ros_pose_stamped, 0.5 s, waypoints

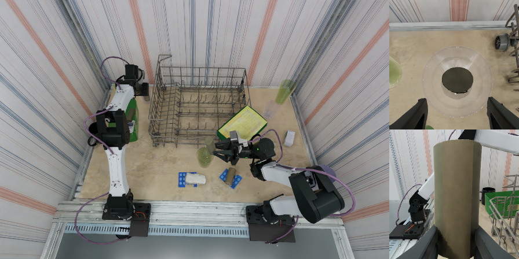R 194 -53 246, -2 99 10, 100 2 -5, 29. L 609 317 121, 62 0 -78, 1 -100 0, 54. Camera -165 10 952, 54 1 -84, 2 -100 0
right_pose: {position: {x: 0.1935, y: -0.0526, z: 0.2458}, orientation: {x: -0.482, y: -0.465, z: -0.506, w: 0.544}}
right_gripper: {position: 0.0291}
left_pose: {position: {x: 0.6093, y: 0.3173, z: 0.1212}, orientation: {x: -0.944, y: -0.006, z: -0.331, w: 0.000}}
left_gripper: {position: 0.0535}

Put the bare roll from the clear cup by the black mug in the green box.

right_pose: {position: {x: 0.1981, y: -0.0520, z: 0.2608}, orientation: {x: -0.472, y: -0.461, z: -0.527, w: 0.536}}
right_gripper: {position: 0.0224}
left_pose: {position: {x: 0.6092, y: 0.3173, z: 0.1212}, orientation: {x: -0.944, y: -0.009, z: -0.330, w: 0.000}}
